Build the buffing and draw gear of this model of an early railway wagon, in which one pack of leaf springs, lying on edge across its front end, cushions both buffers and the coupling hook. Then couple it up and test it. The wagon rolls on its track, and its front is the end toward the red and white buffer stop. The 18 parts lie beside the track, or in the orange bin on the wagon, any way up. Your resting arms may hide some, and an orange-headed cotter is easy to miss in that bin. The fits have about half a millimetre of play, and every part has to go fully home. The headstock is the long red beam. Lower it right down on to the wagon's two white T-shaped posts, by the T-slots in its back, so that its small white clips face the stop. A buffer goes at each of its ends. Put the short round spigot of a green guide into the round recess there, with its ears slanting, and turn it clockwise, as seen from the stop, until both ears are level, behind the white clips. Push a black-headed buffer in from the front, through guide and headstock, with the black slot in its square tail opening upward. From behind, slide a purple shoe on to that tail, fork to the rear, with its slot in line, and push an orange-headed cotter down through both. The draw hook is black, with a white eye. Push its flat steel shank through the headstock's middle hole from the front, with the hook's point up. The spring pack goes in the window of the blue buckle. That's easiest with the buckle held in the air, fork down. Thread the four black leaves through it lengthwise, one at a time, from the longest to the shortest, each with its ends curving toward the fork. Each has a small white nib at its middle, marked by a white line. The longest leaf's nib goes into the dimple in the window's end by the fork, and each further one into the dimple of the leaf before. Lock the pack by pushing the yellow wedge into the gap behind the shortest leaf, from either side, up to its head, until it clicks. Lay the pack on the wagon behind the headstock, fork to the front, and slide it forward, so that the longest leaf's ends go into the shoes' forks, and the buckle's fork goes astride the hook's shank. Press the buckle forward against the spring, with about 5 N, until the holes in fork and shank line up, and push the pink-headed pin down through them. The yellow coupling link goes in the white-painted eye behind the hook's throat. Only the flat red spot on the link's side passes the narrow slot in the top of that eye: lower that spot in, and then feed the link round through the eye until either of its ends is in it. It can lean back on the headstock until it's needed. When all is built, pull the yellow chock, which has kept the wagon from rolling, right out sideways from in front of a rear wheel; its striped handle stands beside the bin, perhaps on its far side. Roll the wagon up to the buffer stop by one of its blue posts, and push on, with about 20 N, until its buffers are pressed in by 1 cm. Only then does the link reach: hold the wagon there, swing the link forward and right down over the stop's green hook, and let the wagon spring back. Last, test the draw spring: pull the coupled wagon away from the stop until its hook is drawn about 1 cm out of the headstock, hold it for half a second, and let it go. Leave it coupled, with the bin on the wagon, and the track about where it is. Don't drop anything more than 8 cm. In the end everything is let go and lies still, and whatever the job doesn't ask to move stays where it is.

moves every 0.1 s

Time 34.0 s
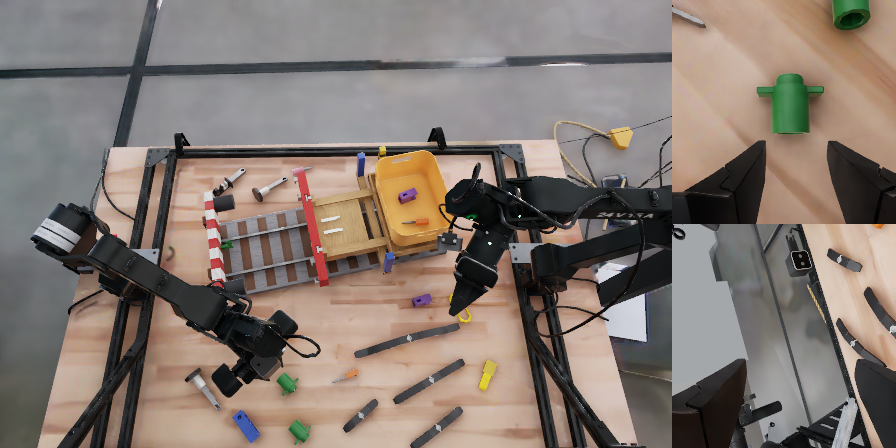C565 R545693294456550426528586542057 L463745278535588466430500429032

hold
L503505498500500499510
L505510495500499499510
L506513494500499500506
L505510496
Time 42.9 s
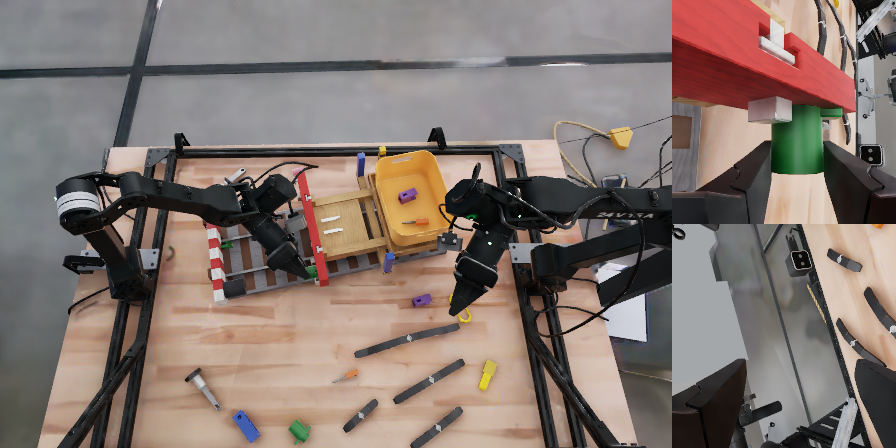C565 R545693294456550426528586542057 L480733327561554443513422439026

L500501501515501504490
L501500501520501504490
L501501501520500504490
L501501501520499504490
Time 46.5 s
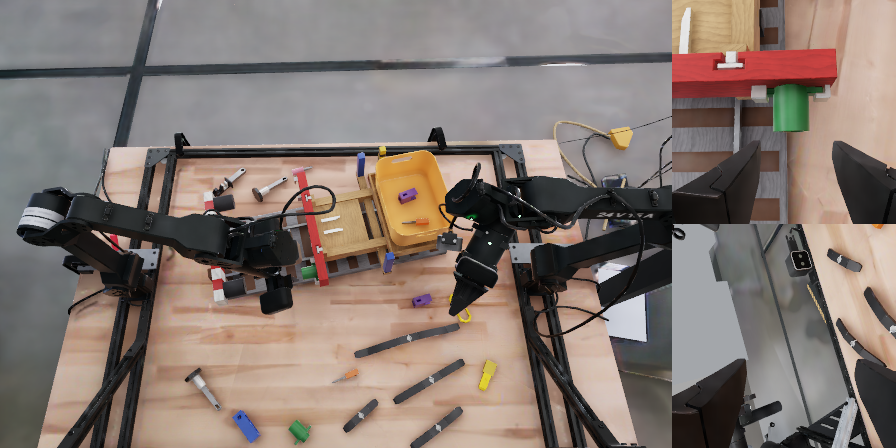C565 R545693294456550426528586542057 L474723326547587514519506402038

L497494499
L500498500
hold
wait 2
L503503490500504501500
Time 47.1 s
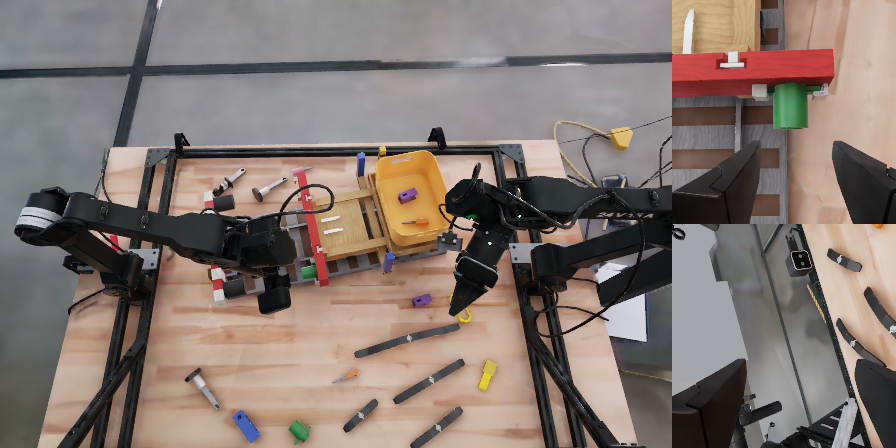C565 R545693294456550426528586542057 L473722325547587514518506402038

L511510466499514501500
L517519433498526500500
L516527405498536500500
L506533388498542500500
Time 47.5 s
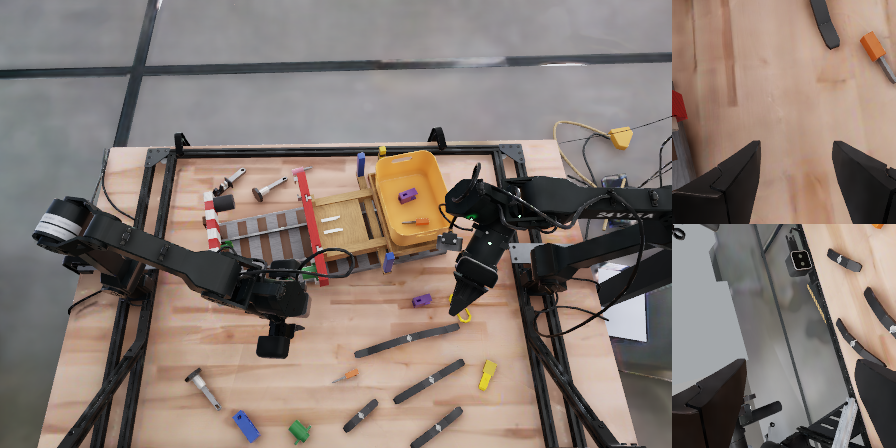C565 R545693294456550426528586542057 L478731297547588494480504402038

L492536383498544500500
L480535392498541500500
L475529413498533499500
L481519447499520499500
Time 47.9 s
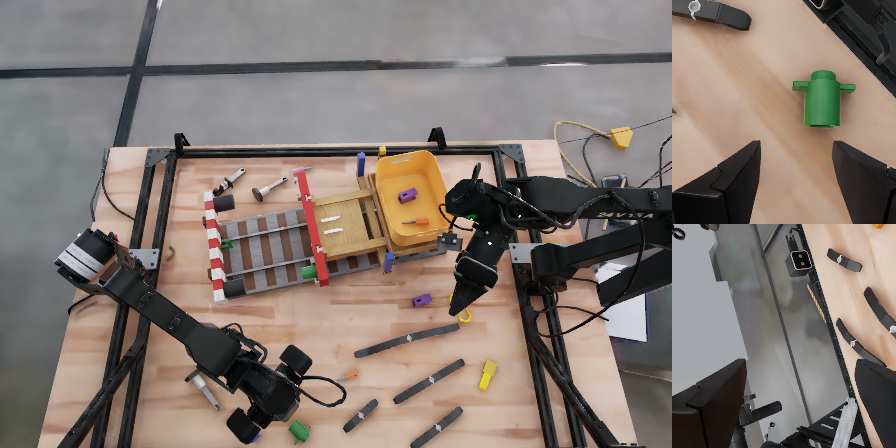C565 R545693294456550426528586542057 L471743258537587469434501425038

L492507478499508500500
L499501496
hold
hold
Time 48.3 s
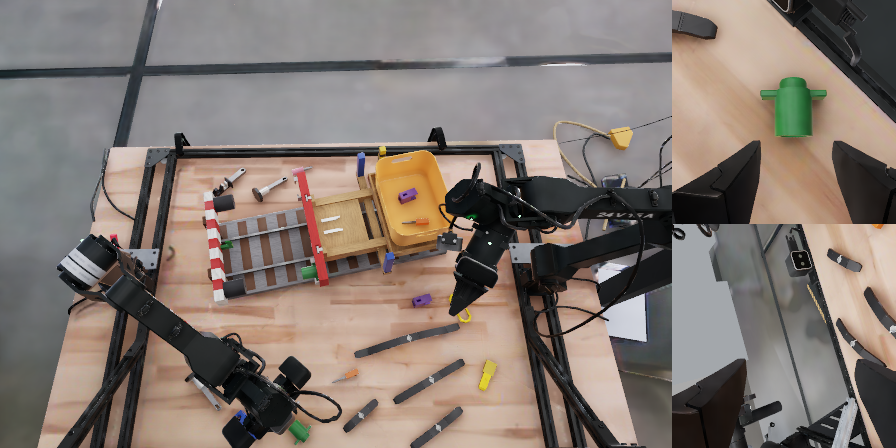C565 R545693294456550426528586542057 L470744255536587467432501427038

hold
L502505498
L504510496
L505513495
L505513494501499500500
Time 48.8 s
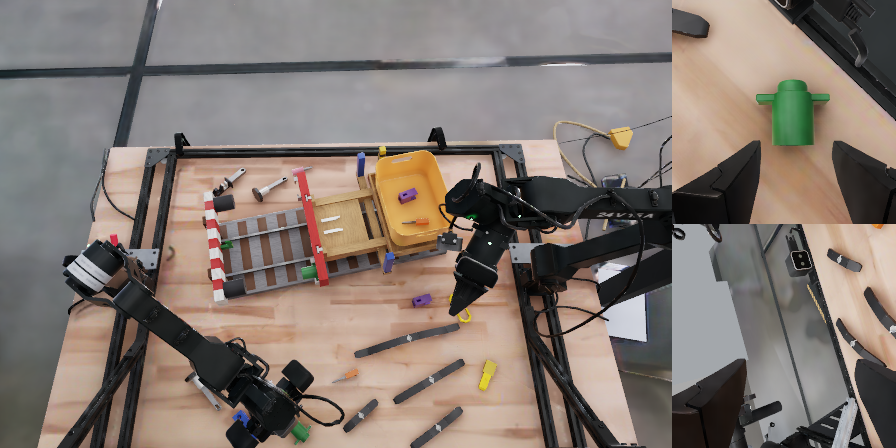C565 R545693294456550426528586542057 L471748254536587467432501427038

L506512495
L505511495
L504508496
L503506498
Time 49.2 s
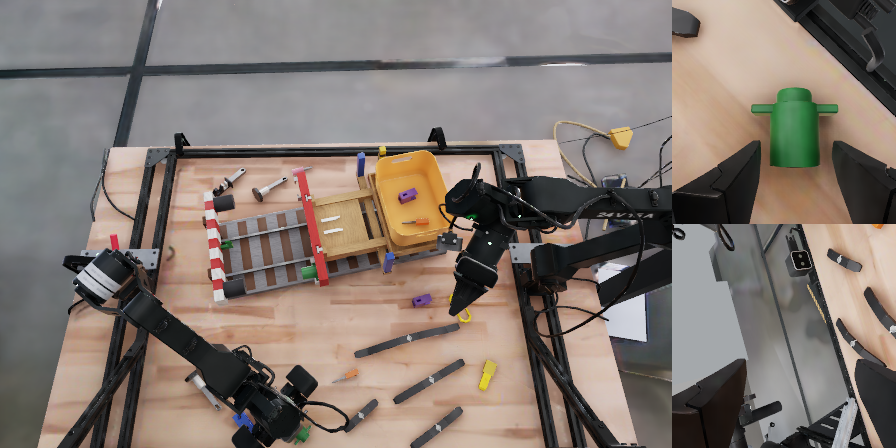C565 R545693294456550426528586542057 L473752252536588468432501427038

L503505499
L502502499
hold
hold
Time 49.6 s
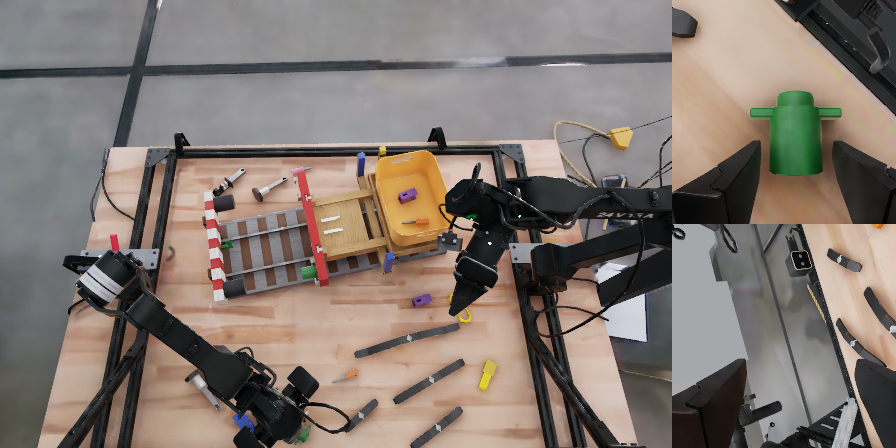C565 R545693294456550426528586542057 L473753252536588468432501427038

hold
L500500500500500500462
L500500499499500500462
L500500500500500500475
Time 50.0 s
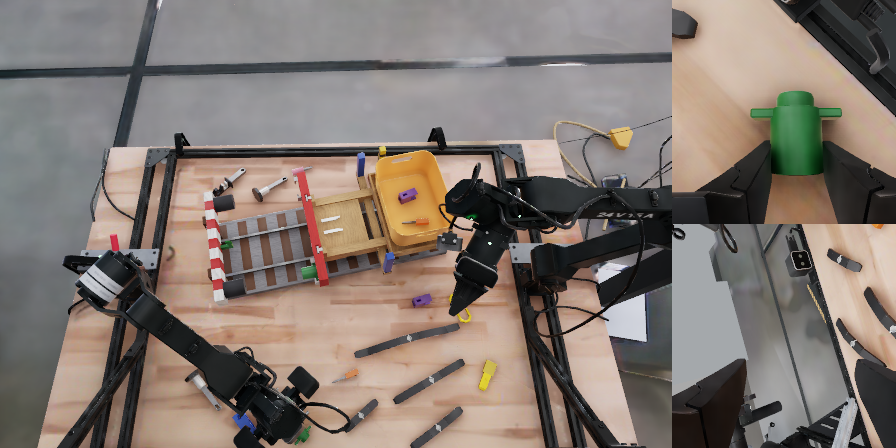C565 R545693294456550426528586542057 L473753252536587468432501427026

L499500500500500500476
L500500500500500500476
hold
L500497500
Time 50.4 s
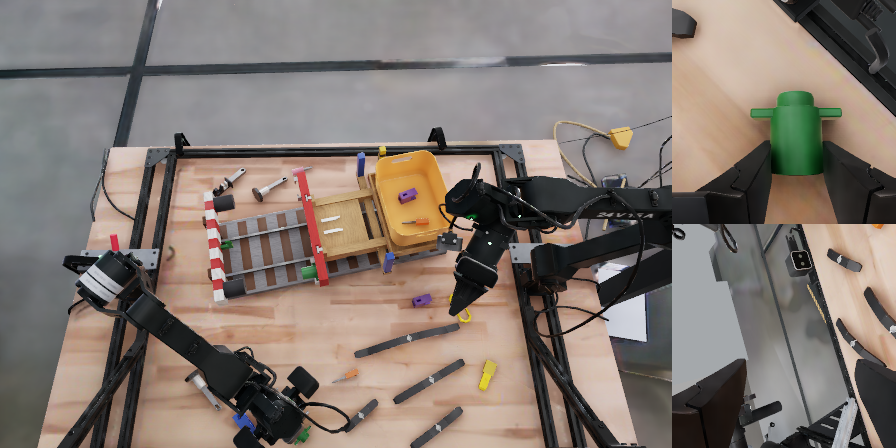C565 R545693294456550426528586542057 L473753252536587468432501427026

L500494500
L499490500
L500486500
L501489500
